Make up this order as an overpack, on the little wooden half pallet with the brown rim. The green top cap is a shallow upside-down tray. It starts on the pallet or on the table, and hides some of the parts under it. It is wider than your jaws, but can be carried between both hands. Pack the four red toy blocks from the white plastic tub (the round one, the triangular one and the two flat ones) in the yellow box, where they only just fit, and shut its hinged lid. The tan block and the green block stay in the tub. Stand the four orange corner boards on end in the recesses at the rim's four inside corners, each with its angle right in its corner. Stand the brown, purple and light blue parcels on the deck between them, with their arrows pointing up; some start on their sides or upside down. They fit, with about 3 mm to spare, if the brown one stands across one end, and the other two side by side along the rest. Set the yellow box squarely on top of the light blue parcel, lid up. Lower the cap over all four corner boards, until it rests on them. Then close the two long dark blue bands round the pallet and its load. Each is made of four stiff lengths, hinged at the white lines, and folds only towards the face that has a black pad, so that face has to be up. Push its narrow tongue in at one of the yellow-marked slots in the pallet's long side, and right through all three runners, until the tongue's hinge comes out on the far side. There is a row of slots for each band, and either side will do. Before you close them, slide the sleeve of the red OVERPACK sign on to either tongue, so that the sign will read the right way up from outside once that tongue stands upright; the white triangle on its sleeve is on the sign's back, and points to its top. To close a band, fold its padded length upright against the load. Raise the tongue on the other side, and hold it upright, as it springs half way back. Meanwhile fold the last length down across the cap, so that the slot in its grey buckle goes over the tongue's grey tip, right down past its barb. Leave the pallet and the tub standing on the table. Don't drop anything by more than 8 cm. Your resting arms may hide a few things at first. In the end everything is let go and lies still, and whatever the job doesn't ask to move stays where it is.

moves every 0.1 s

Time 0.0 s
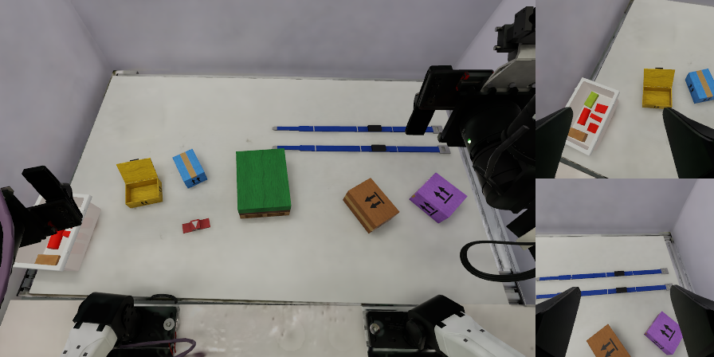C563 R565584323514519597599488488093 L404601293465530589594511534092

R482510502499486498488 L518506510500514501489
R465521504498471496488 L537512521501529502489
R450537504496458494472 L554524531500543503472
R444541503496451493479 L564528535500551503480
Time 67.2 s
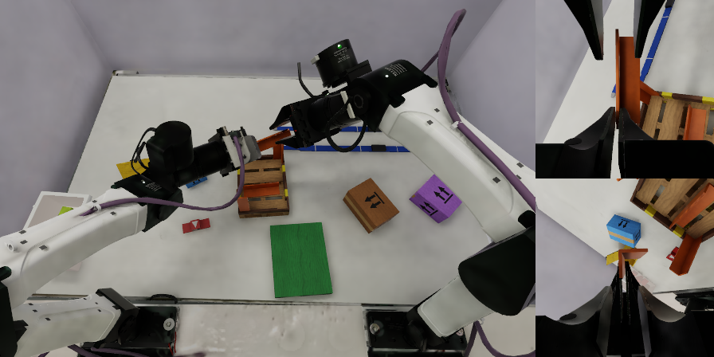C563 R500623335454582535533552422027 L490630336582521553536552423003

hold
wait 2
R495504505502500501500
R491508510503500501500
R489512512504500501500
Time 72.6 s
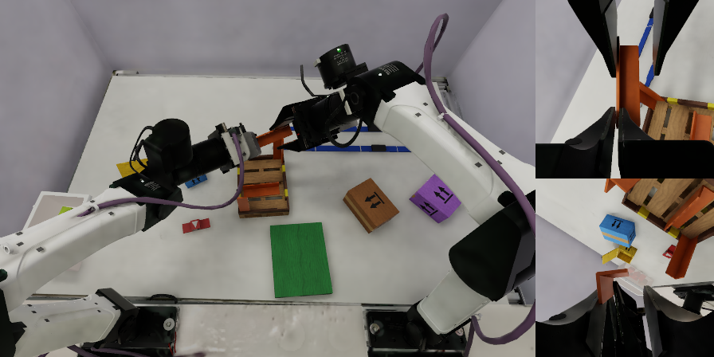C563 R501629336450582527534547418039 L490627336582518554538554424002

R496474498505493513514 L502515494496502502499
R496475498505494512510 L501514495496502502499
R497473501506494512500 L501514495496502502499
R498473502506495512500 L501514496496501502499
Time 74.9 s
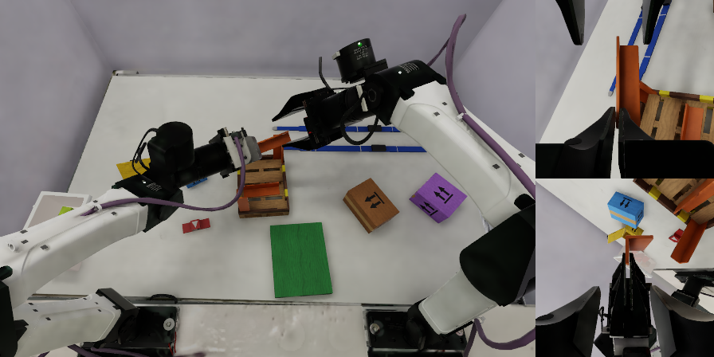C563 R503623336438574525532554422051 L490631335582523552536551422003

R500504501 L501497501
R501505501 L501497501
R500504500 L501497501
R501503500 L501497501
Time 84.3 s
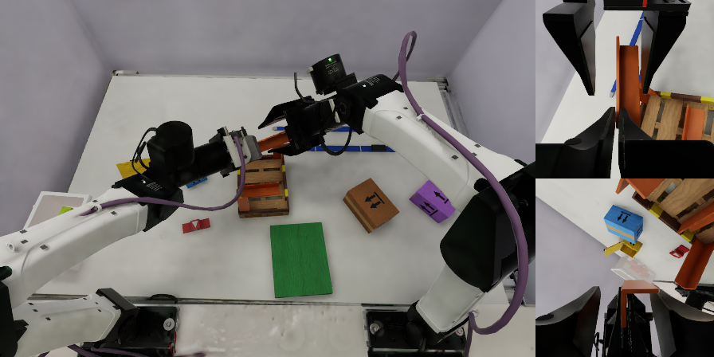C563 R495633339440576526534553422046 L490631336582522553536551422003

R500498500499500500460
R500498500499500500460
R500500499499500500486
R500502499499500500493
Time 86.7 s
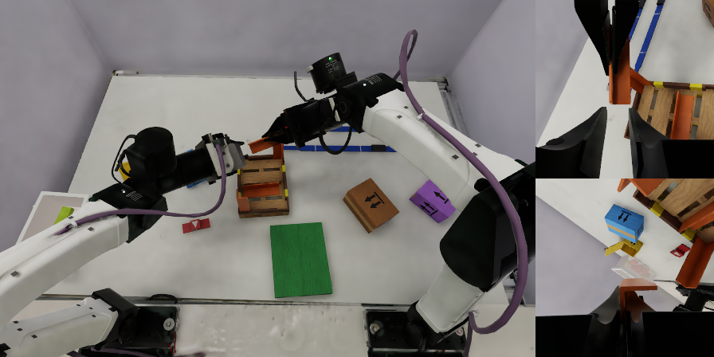C563 R495633339440576526534553422003 L484629330583522551534551421020

L491497499501498500500
L490499500
L492502501
L494502502
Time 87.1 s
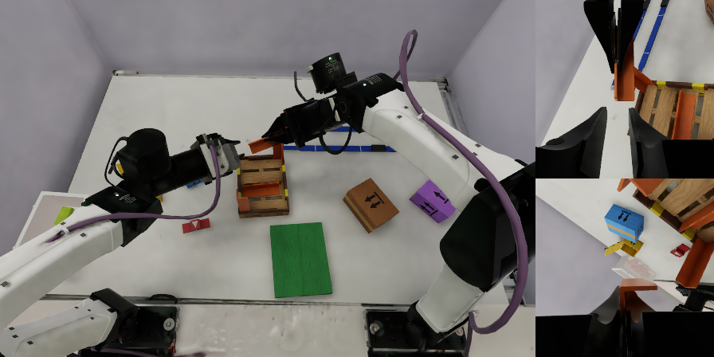C563 R495633339440576526534553422003 L482627330583520552536552422020

L496504502
L497504502
L496504502
L496504502
L497504502
L498503501
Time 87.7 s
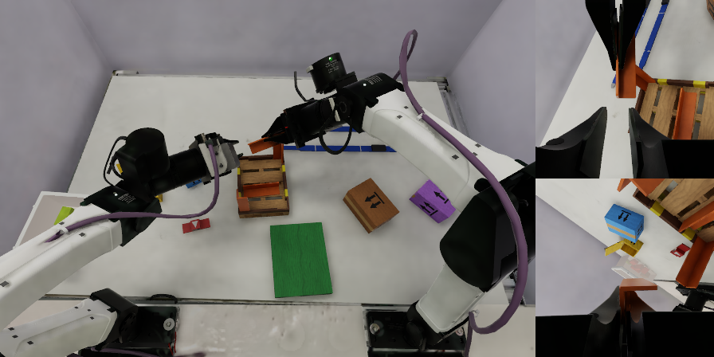C563 R495633339440576526534553422003 L482628330583521552536552422020

L500502500
hold
hold
hold
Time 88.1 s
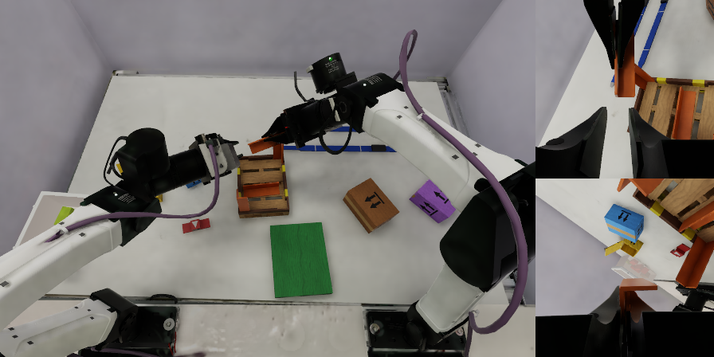C563 R495633339440576526534553422003 L482628330583521552536551422020

hold
R501504503510493487498 L489500494493497494508
R502507506520486474498 L478499487485494488508
R498508512530481464498 L463496486477488479526
R495506516536478459498 L456490486472483471521
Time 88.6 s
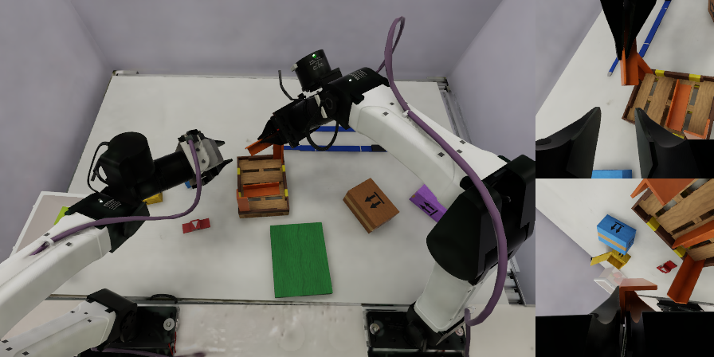C563 R492635340451581530552556435003 L473628329580519557547539421040

R495506518538478457498 L454495487467480467535
R497506523538479456498 L454504486463479466521
R494502529541482458498 L455508486461479466535
R490495535544483460498 L455508486461479466521
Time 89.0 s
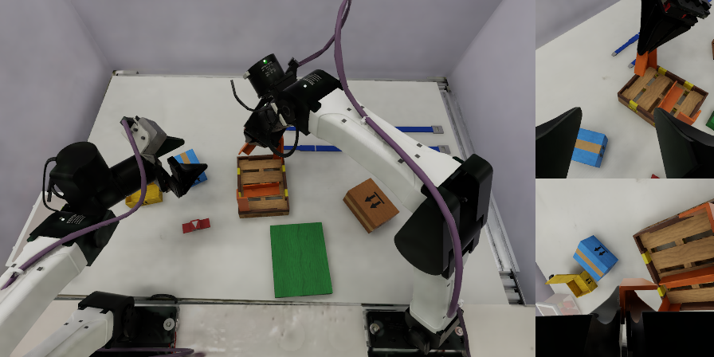C563 R485640342471583548583547469003 L455627328569516571572499431080

R491498533543483460498 L455499489464479465519
R490499532543482460498 L454493491466480465505
R488502528539487466498 L454495492467480465500
R486505524536492472498 L453495494467479466500
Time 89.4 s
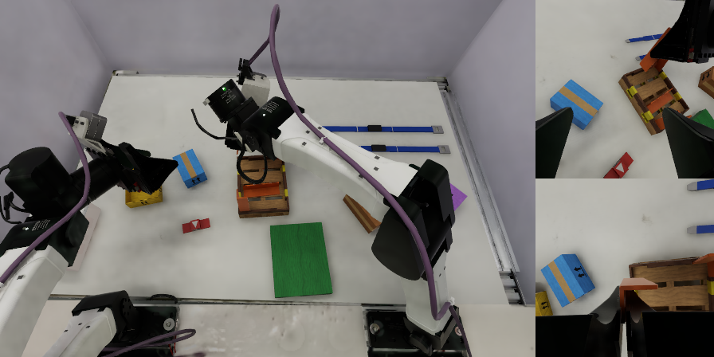C563 R478645346484571569598521500003 L437628326554522581580457458092

R492516515525496479498 L459495495475482473500
R496525508516498485498 L465499495480485480500
R503515507510501490498 L482500495488492487500
R505502509508502495498 L494497497493497492500
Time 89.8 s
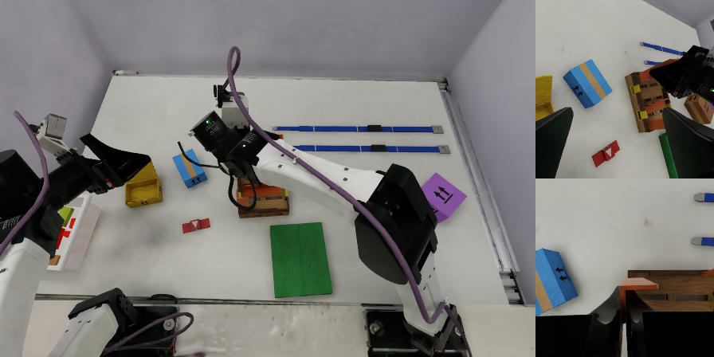C563 R475655345488566574599507509003 L425630325544530585576438483092

R506490512508504497498 L502492500498501495500
R505487511508504498498 L503490502500501497500
R507488510507504498498 L501489503
R506489509506504498498 L501489503
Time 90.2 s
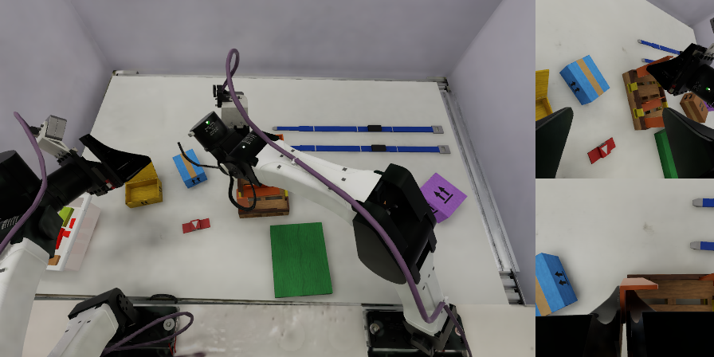C563 R475655346489564576599506509003 L425630325545531584575435484092

R506490508505503498498 L501490503
R505492505504502498498 L501492502
R503493504503502499498 L501497501
R501495502
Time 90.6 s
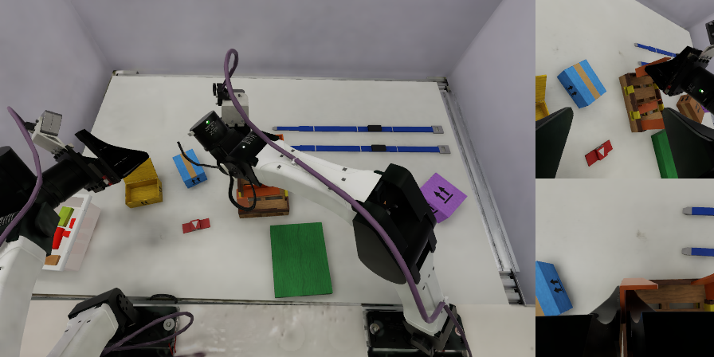C563 R477654348493561579600503507003 L425628325545529584574435483092

R500496501
R499496500
R498497499
R498497499
R498497499
R498497500
R499497500
R499497500
R498497500
R498497500
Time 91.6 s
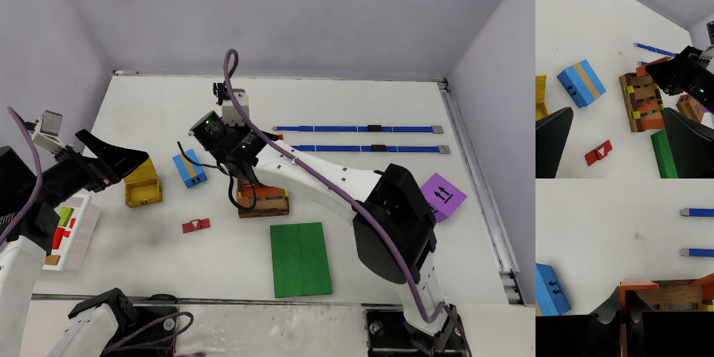C563 R477653348493561579600503506003 L425628325545529584574435483092

R499497500
R499499499
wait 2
R500505498497500500498
R500508496496500500498
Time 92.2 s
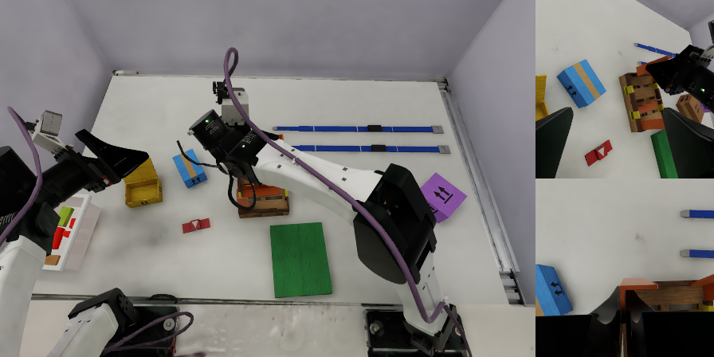C563 R476652348493560579600503506003 L425628325545529584574435483092

R500511495495500499498
R500515494494500499498
R500518494493500499498
R499521494493500498498
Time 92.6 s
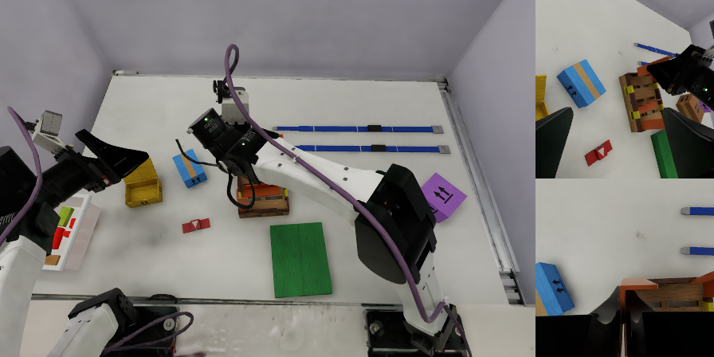C563 R476652347493562578600504506003 L425628325545529584574435483092

R499524493493500498498
R500524494493500497498
R500524494494500497498
R500522496495500497498
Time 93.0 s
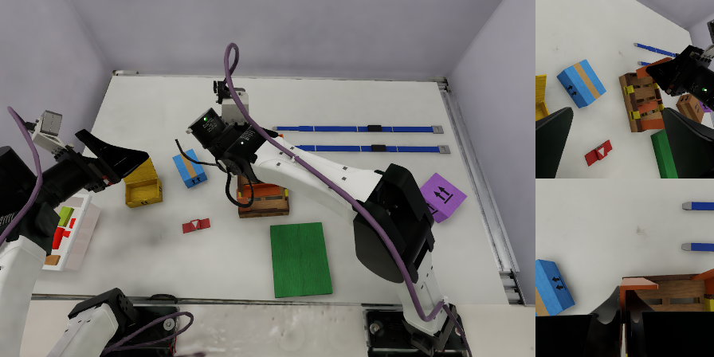C563 R476653347493564577600504505003 L425628325545529584574435483092

R500520496495499498498
R500520497496500498498
R500519497496499498498
R500518497496500498498
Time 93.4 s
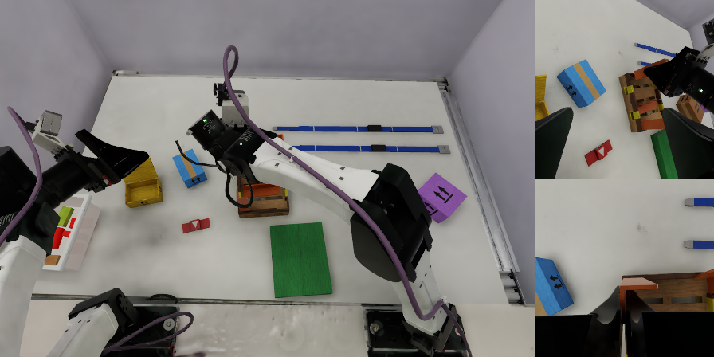C563 R476655346493565576600504505003 L425628325545529584574435483092

R501513497497500498498
R501506498
hold
R500497501
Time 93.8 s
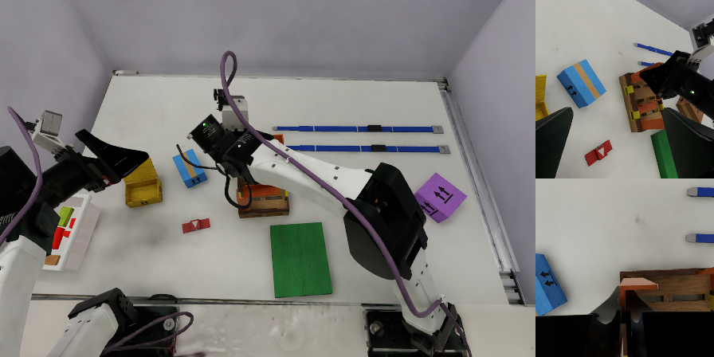C563 R476658346494567574600502505003 L425628325545529584574435483092

R499497501
R499497501
R499497501
R500497501
R500498501
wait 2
R500501501
R499504501
R499504501
R499507502
R498510502
R498513503
R497516503501500501498
R498518503
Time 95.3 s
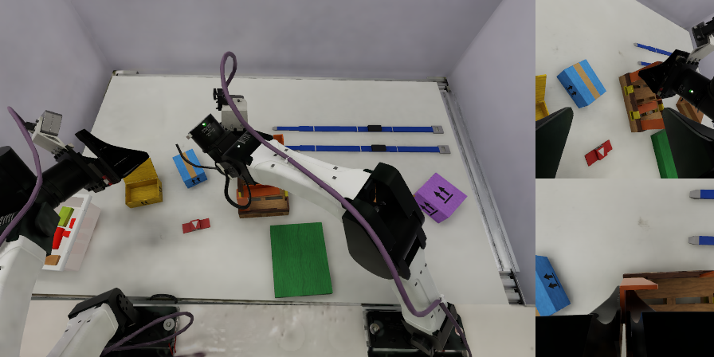C563 R475659346493566575600504505003 L425628325545529584574435483092

R499520503
R500520501
R502517500
R504513498498500497498
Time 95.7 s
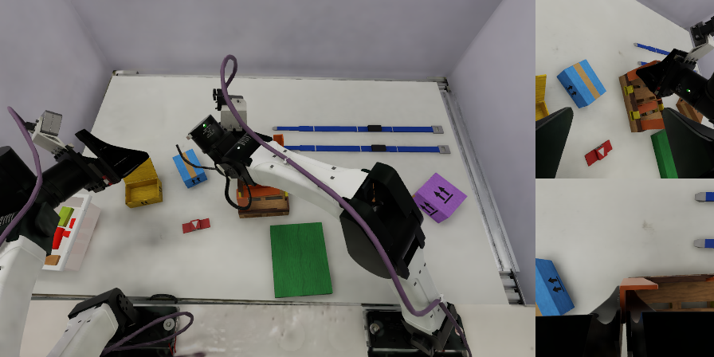C563 R474659347492565576600506505003 L425628325545529584574435483092

R505512497498500497498
R505513497498500497498
R505513497498500497498
R505513497498500497498
R505513497498500497498
R505513497498500497498
R505513497498500497498
R505512497498500497498
R500500500500500500498
hold
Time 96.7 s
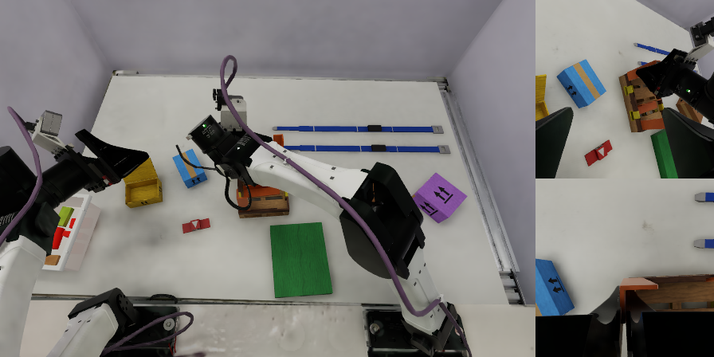C563 R474659347492565576600506505003 L425628325545529584574435483092

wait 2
R501497499
R501493499
R502486498
R503479498
R509474502499500499498
R514469506499501498498
R515463510500500499498
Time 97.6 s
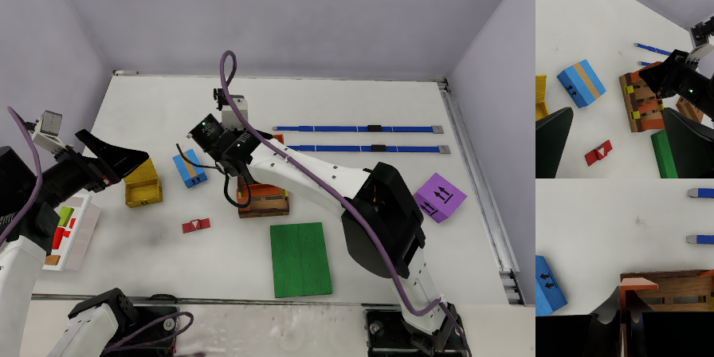C563 R477658347495568574600502505003 L425628325545529584574435483092

R516458513
R509467507
R501473502502498502498
R494475498503497503498
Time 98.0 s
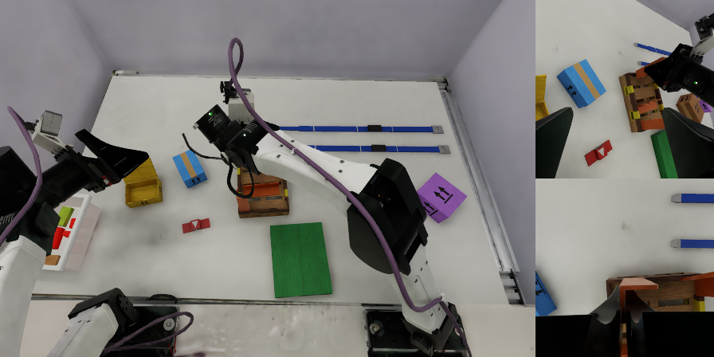C563 R481658348498569572600500503003 L425628325545529584574435483092

R492477498503498504498
R491478498503498504498
R490481497503498504498
R489483496503498504498
R490484496503498504498
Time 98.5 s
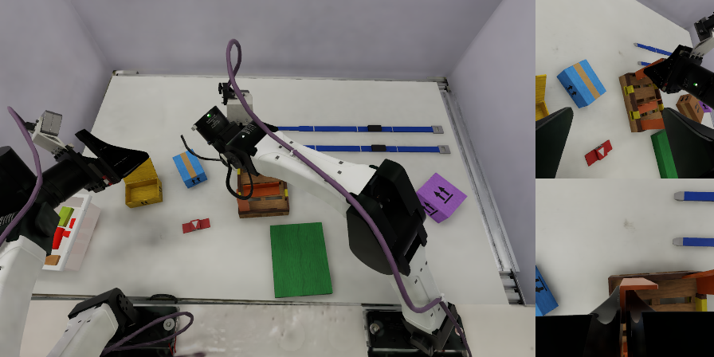C563 R480658347498569572600500504003 L425628325545529584574435483092

R491484498503499504498
R493484500503499504498
R494484501503500504498
R494484501503500504498
R495484501503500504498
R495484501503500504498
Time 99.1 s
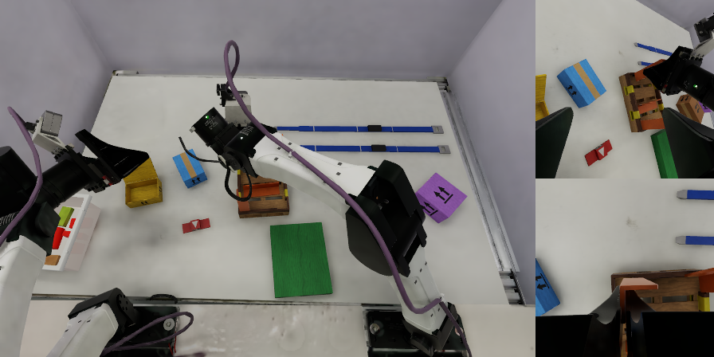C563 R479658347497569572600500504003 L425628325545529584574435483092

R495484502503500504498
R496485502503500504498
R497485502502500504498
R498487502502500503498
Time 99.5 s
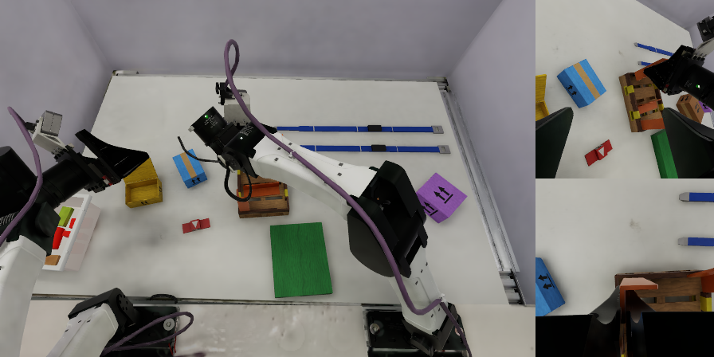C563 R478656347496568573600502505003 L425628325545529584574435483092

R499491501
R499496501
hold
R500502501
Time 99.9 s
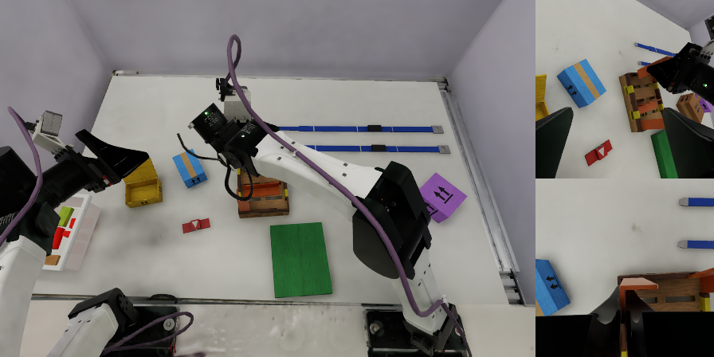C563 R478653347494567574600503505003 L425628325545529584574435483092

R500502501
R500502500
R500502500
R500503500
R500503500
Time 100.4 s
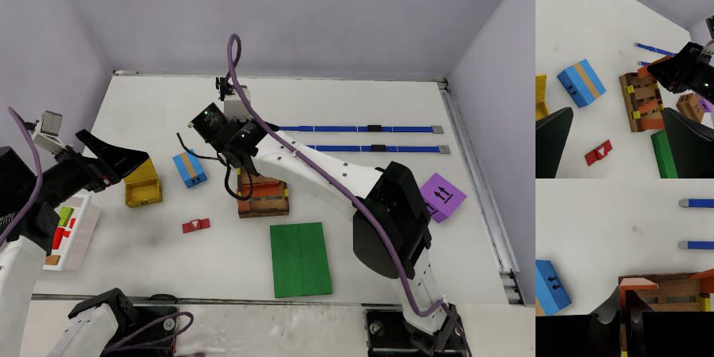C563 R477653347494567574600504505003 L425628325545529584574435483092

R501504500
R501505499
R502506499
R501506499
R502506499
R501506499
R500510498
R499514498500500500498
R498515498
R499518497
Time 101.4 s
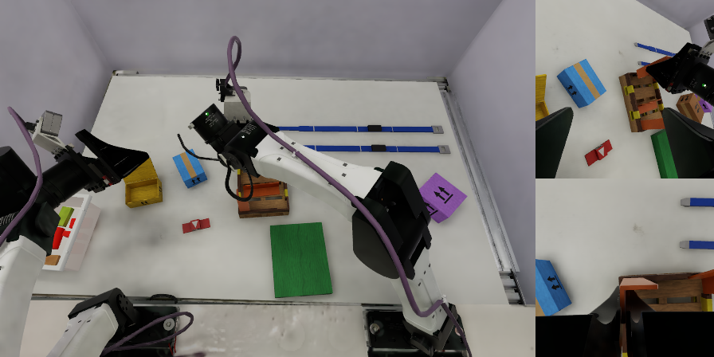C563 R478654347494567574600504505003 L425628325545529584574435483092

R498515496
R498515496500500500498
R498515495
R498512496
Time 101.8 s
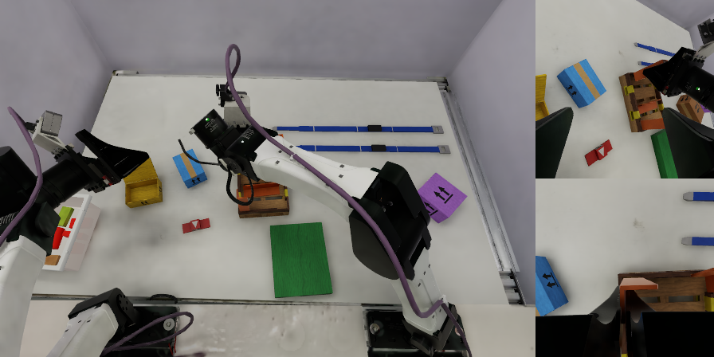C563 R477657346494567574600503505003 L425628325545529584574435483092

R498511497
R498508499
R498506500
R499506500
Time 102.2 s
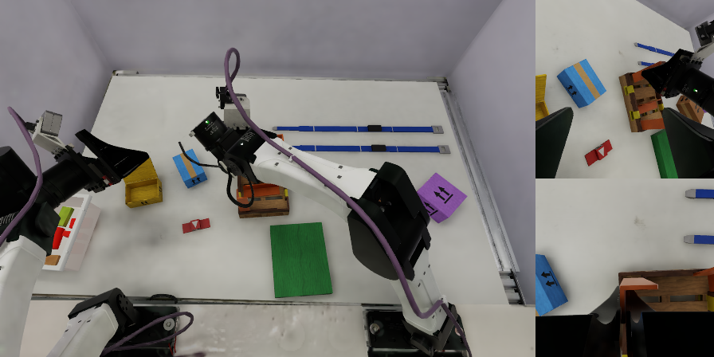C563 R477658346494567574600504505003 L425628325545529584574435483092

R499506499
R500506499
R500505499
R500503500
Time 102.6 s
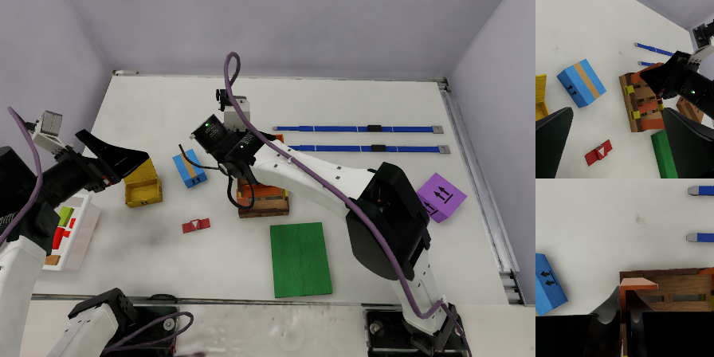C563 R477659345493567574600504505003 L425628325545529584574435483092

hold
R502501501
R502501501
R502502501
R502501501
R502501501
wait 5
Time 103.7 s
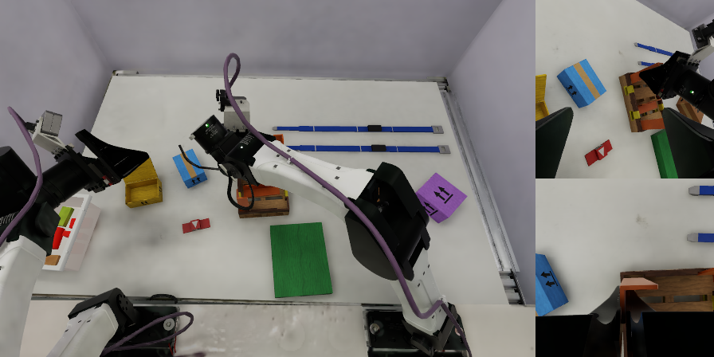C563 R477659346493567574600504505003 L425628325545529584574435483092

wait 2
R500503500499500499498
R499505500
R499505500
R500504502
R500504504
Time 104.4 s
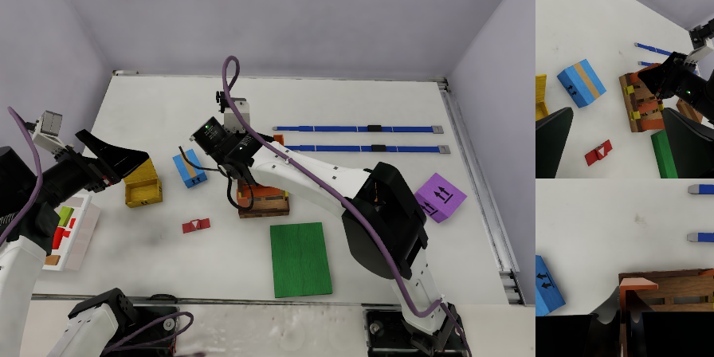C563 R477661346494567574600503505003 L425628325545529584574435483092

R501506505
R501508506
R501507507
R500504504
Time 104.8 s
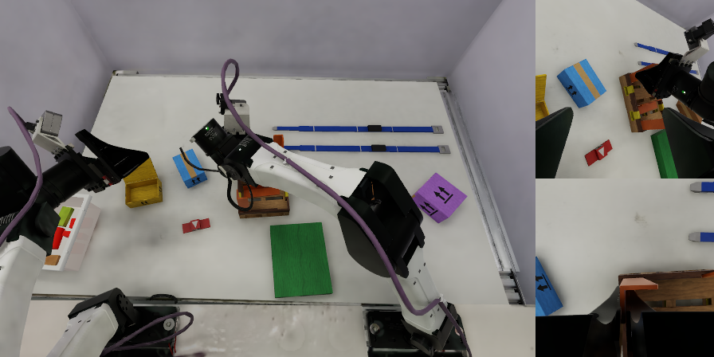C563 R477663346495567574600503504003 L425628325545529584574435483092

R499502501
R499502500
R499502501
R499502501
R499502501
R499502501
R499502501
R499502500
R499502500
R499502500
R500500500500500500498
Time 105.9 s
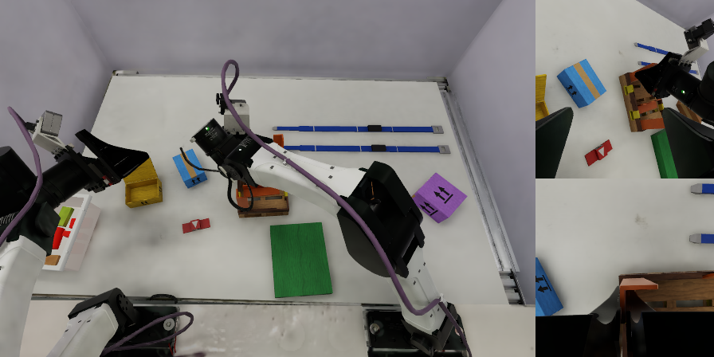C563 R477663347495567574600503505003 L425628325545529584574435483092

hold
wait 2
R500500500500500500518
R500500500500500500518
R500500500500500500516
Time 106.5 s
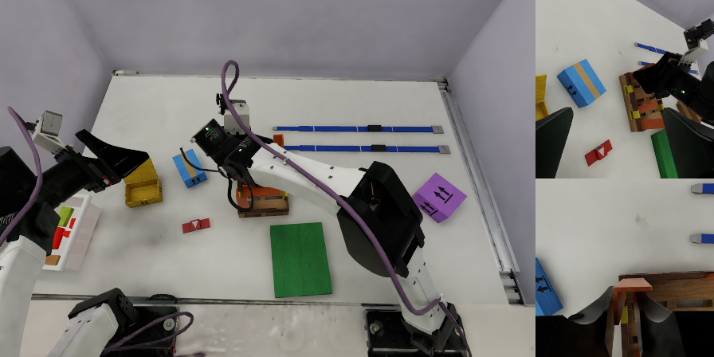C563 R477663347495567574600503505019 L425628325545529584574435483092

hold
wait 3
R502496496
R503492492499500499500
R507487481498500497500
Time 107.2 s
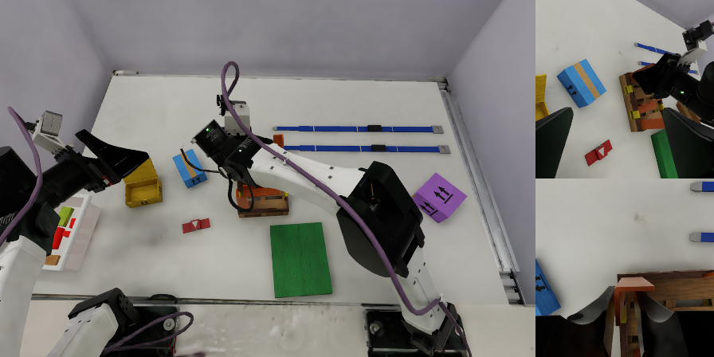C563 R477664346495567574600502505019 L425628325545529584574435483092

R510479471498500496500
R501457471500496500500
R491432474503492505500
R487433481506472509500
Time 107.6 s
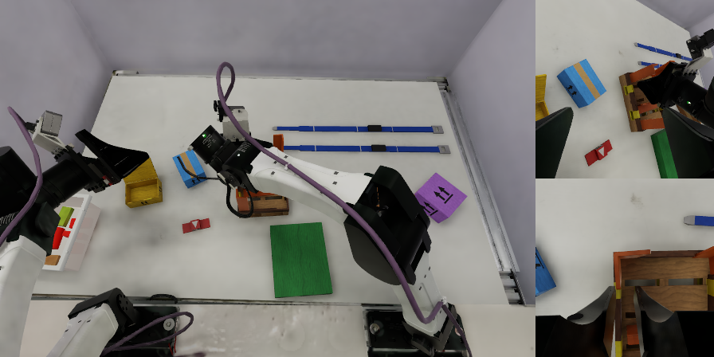C563 R478660339494570571600499509019 L425628325545529584574435483092

R489445485507453511500
R499466481507441509505
R504476484508438507505
R503480484509438507506
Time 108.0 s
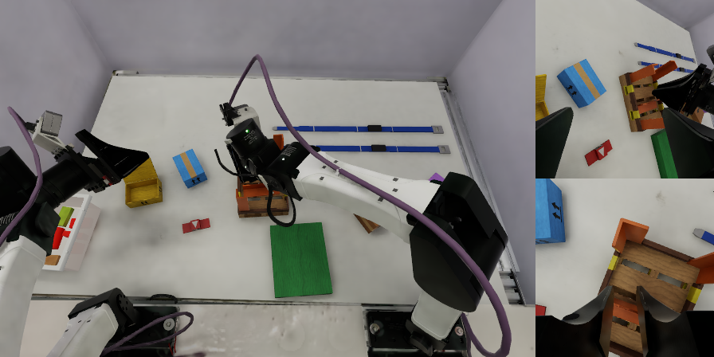C563 R484656334462570560586504551024 L425628325545529584574435483092

R501480479509437507500
R504483471507436508500
R510486466504436507500
R511483468505437508500
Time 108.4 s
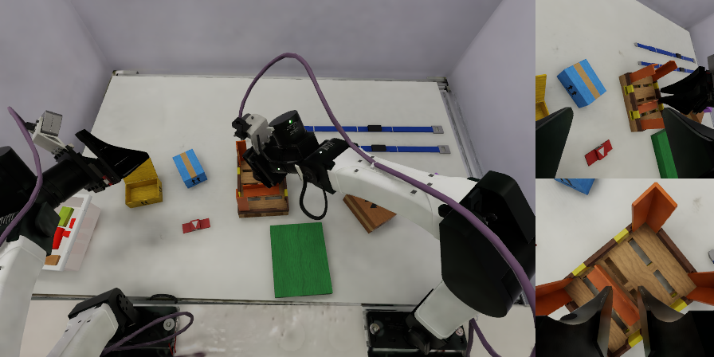C563 R491658330436569533550505587026 L425628325545529584574435483092

R510480470506438509500
R513486478505445507500
R515491488505452504500
R507511493503466503500
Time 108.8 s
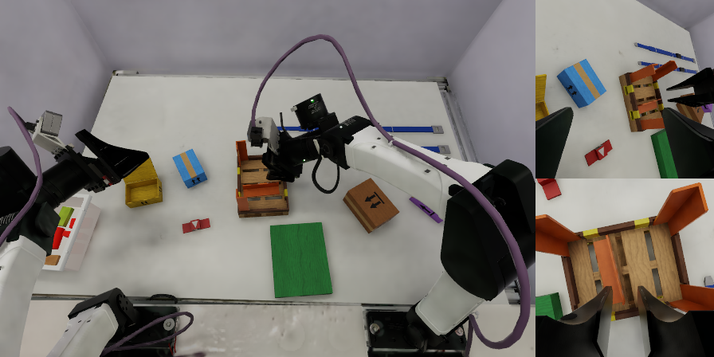C563 R498657331426567505508500600026 L425628325545529584574435483092

R502530490500477502500
R496524485498485503500
R494510487498490504500
R492496489499492505500
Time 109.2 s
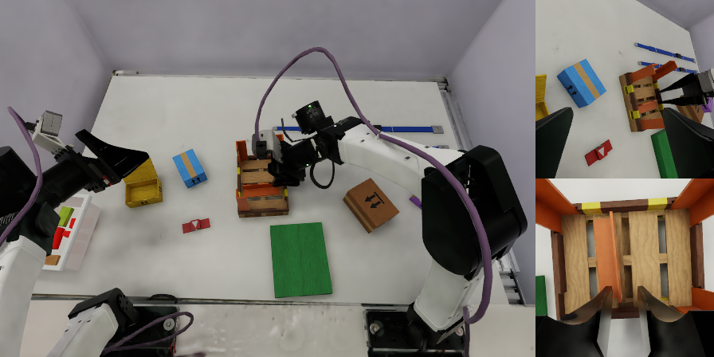C563 R500666330428570496496501600026 L425628325545529584574435483092

R491490491500494506500
R491491491499494506500
R491491491499495506500
R493492492499496505500
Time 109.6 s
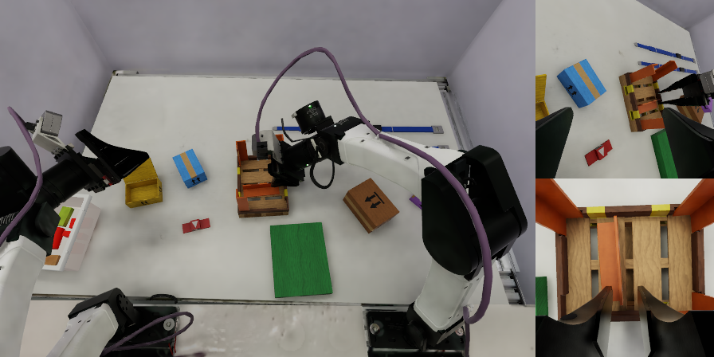C563 R499665329427568494493501600026 L425628325545529584574435483092

R495493494499497503500
R497494496
R499496498
R499496499
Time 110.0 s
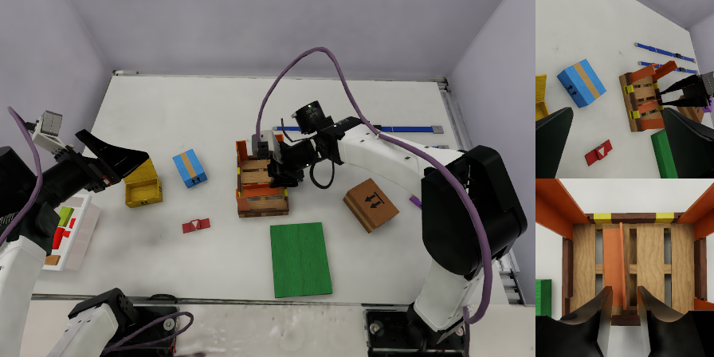C563 R498664328425566492491502600026 L425628325545529584574435483092

R500497499
R500497499
R501497500
R501497501
